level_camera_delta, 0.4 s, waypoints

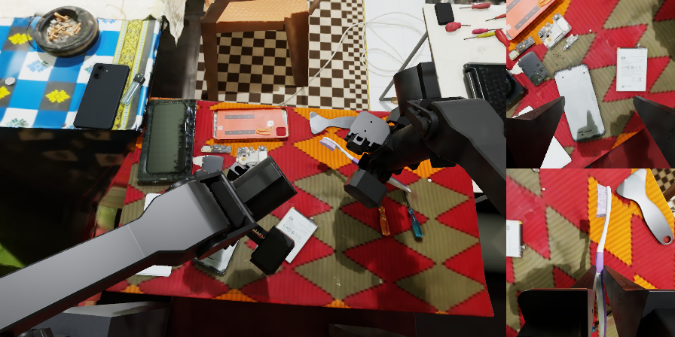R 213 612 230, -20 97 13, 57 1 82, 7. L -16 582 118, 17 96 22, 78 0 -63, 86. Camera 677, 0 94 34, 100 0 0

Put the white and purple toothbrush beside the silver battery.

R500500500500500500493 L437459505498501501501
